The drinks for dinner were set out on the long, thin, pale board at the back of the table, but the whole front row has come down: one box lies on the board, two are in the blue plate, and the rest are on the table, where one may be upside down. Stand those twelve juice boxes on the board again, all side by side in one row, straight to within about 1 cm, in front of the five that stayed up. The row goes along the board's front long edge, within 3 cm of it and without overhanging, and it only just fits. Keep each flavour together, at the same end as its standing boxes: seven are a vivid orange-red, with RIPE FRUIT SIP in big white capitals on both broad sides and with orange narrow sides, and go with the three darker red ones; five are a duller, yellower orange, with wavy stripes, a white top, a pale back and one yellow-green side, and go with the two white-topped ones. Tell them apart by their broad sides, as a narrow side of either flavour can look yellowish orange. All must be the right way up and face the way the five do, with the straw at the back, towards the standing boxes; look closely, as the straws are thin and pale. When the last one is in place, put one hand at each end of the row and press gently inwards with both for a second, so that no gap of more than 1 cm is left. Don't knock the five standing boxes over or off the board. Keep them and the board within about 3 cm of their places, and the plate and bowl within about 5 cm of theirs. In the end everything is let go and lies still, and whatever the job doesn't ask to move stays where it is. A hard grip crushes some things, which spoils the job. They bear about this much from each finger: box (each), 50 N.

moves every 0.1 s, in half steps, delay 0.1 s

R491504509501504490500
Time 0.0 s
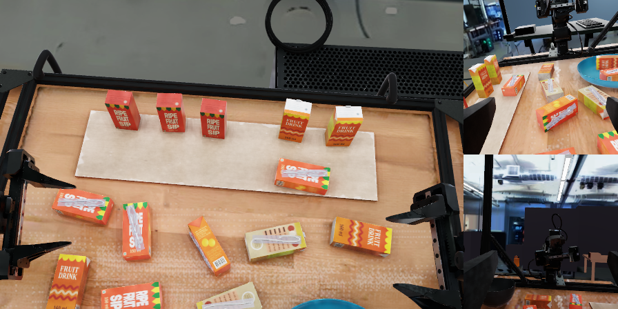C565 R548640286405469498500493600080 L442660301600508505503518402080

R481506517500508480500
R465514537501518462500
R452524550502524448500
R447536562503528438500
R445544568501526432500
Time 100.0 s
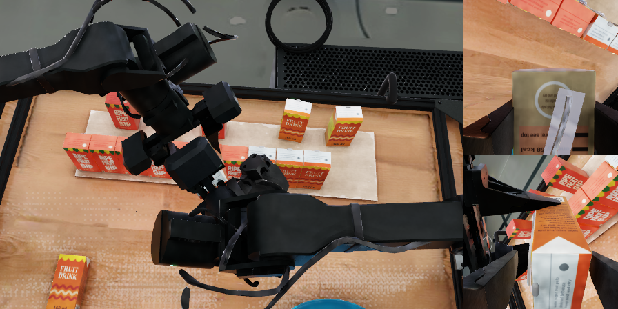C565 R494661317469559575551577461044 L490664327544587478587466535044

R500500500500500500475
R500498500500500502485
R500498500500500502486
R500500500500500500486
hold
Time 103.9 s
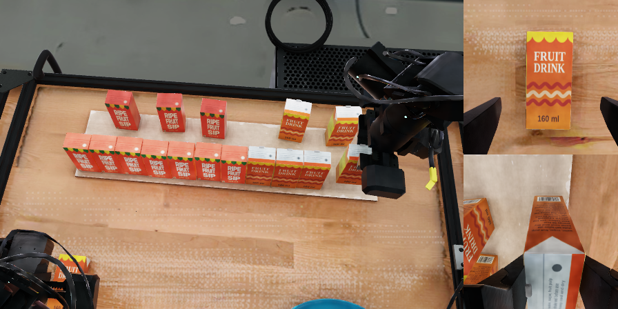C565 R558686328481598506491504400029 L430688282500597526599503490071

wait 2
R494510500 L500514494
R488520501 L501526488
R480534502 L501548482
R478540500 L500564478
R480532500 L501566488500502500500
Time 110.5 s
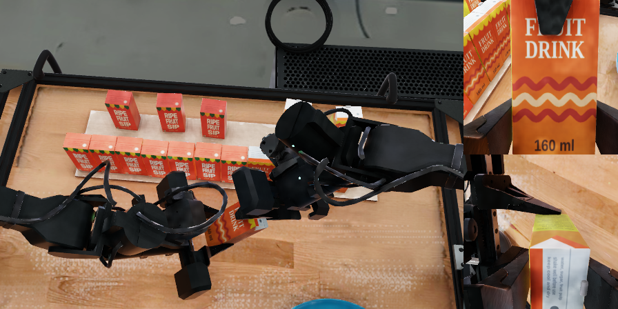C565 R506676302429567479564574518029 L501675300583551523525503403049

L500498500500500500520
R496496500
R496496500
hold
hold
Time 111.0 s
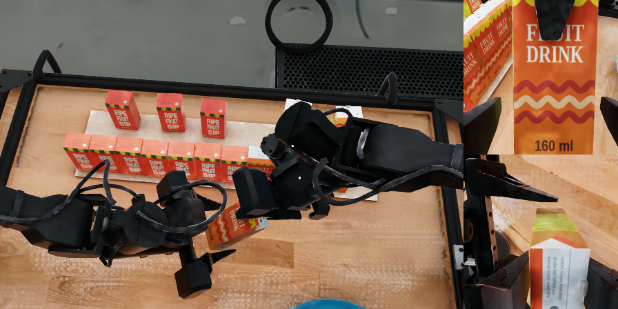C565 R507676302429567479565574518029 L501675301583551523526503403071

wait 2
R506494502 L490494497
R512486503 L477486494
R529480514504498498490 L453480494502500502500
R542476521510496495490 L438476497502500504500
R565488535527488488490 L436492529509502513500
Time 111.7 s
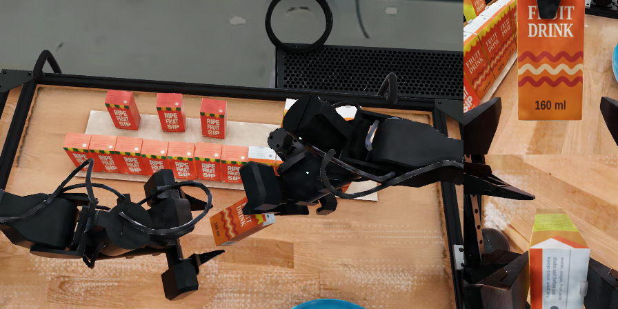C565 R510673304430569480566573520029 L495671300583551524525504403071

R582500546541480483490 L443512563514502523500
R608502544548470476490 L441518597518504527460
R625498537550464470490 L438514611520506527460
R636494520546458466490 L426502614520508523460
R637490510541458465490 L416490609519510519470
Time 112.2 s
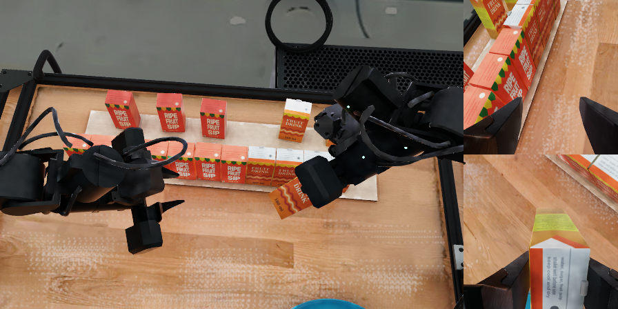C565 R536671316448585491567547558029 L481672319573562529520520404034

R638490495533454465490 L403484598519512517482
R639490487529452464490 L396482588519512515492
R625496486521452464490 L385484573519512513500
R609502488517452463490 L378484561519512513500
R562524521510454467490 L371482544523514510500
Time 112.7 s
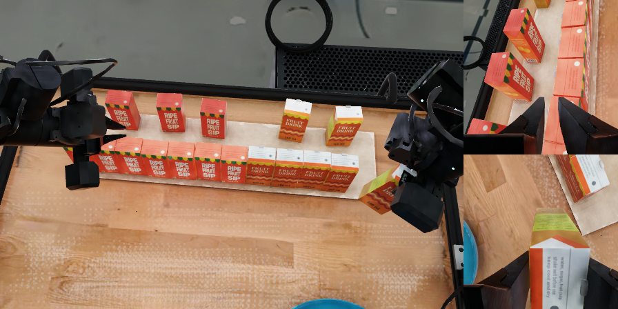C565 R569667315477597498543512589029 L456667341568566532508536407009

R518544553506458469490 L368480528525514508500
R490568575500464474490 L381496513521512506500
R478580582498468478490 L398510502515510507500
R485566563499478484490 L436554497487508511500
R491546541499484490490 L464592499461504515500
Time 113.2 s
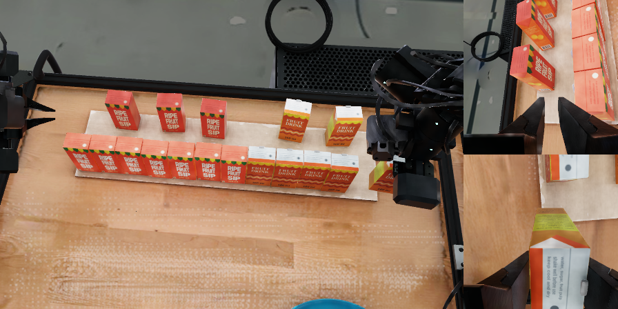C565 R571681330499600496513504599029 L427666345567565534496550413009

R497522518500492496490 L483616491443504516500
R498508506 L487624485437502517500
L491594481451500512500
L492562481465500509500
L495530490482500503500
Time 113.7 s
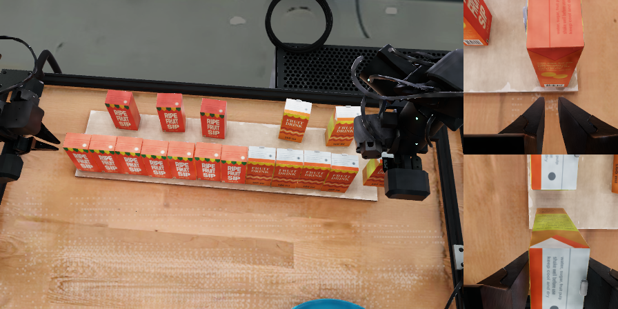C565 R571685333502600495507505600029 L423691344558581500491507401009

L498510498
hold
hold
hold
R496512500
R490520501
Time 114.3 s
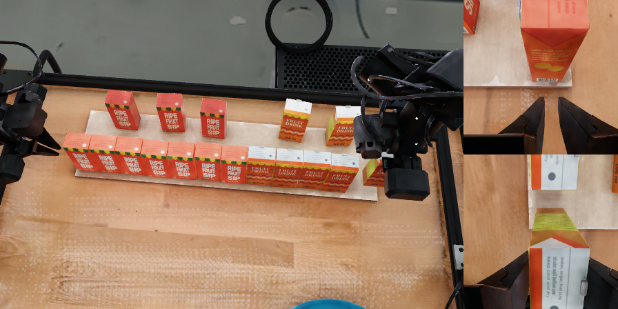C565 R570686333502600495507505600029 L423694343557582496491502400009

R482534499
R478542502
R482536501
R486522501
R490512501
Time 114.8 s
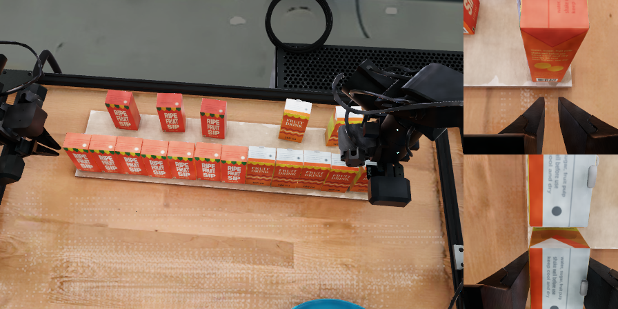C565 R566694333502600495507505600029 L423694343557582496491502400009

R494508500
R498504500500500500522
R500502500500500500522
R500502500500500500517
hold
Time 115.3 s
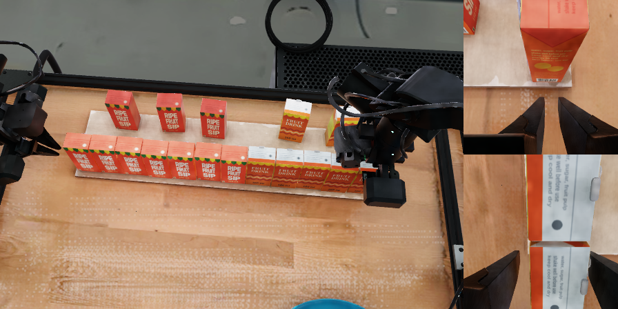C565 R565695333502600495507505600048 L423694343558582496491502400009

hold
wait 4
R500488500
R500474500
R506450496
R513432489498500502500
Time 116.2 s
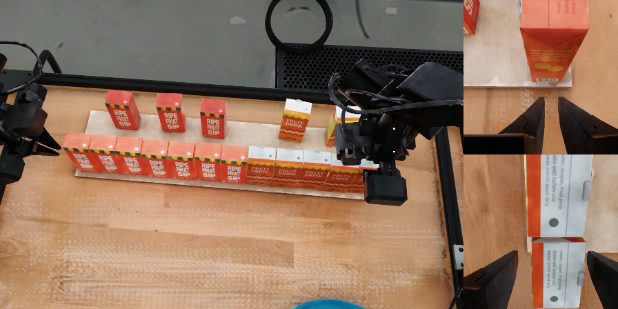C565 R565692334502600496507504600050 L423694343558582496491502400009

R538426467497500508500
R558430445493500513500
R556470446492500523460
R545506456492502533460
R522556496498500546472
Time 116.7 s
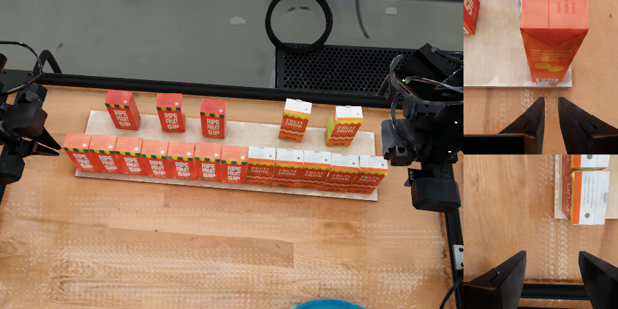C565 R575678324490599490508510599028 L423694343558582496491502400009

R504586530502500554491
R502594546512500553500
R505584546520502549500
R507562534517502533500
R504540522511500519500
